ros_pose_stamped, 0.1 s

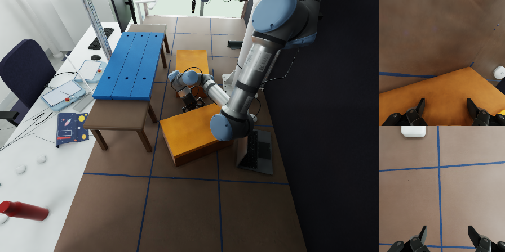R 393 -839 202, 3 9 -100, -5 -99 -9, 87. L 331 392 81, -52 35 -78, -84 -37 40, 88. Camera 378 1113 1013, 1 -56 -83, -100 -3 1
right_pose: {position: {x: 0.3930, y: -0.8387, z: 0.2015}, orientation: {x: -0.999, y: 0.027, z: -0.016, w: 0.044}}
right_gripper: {position: 0.0871}
left_pose: {position: {x: 0.3311, y: 0.3916, z: 0.0814}, orientation: {x: 0.758, y: -0.559, z: -0.335, w: 0.014}}
left_gripper: {position: 0.0876}

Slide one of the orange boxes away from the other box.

left_pose: {position: {x: 0.3376, y: 0.3771, z: 0.0816}, orientation: {x: 0.759, y: -0.572, z: -0.311, w: 0.026}}
